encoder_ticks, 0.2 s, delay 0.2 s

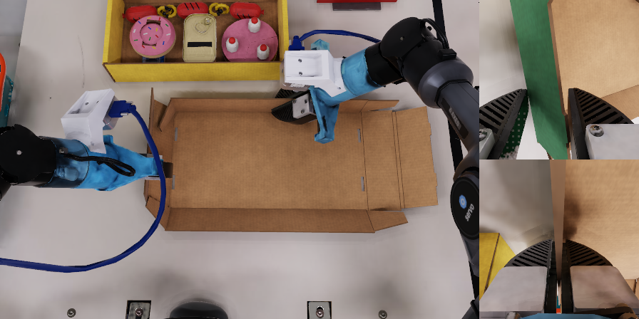R joints 5 122 -83 45 60 -109, 402 -94 166, 0 62 -79, -100 1 1, 3. L joints -17 87 -50 -34 44 10, 278 108 215, 18 -46 -87, -13 -89 44, 37. Camera 122 -29 834, 27 1 -96, 0 -100 -1
2106,3438,1105,2565,2734,811,3,1854,3037,1482,1662,2550,2167,37

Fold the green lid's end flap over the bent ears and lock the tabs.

2123,3445,1094,2566,2738,828,0,1767,3077,1451,1758,2564,1992,26
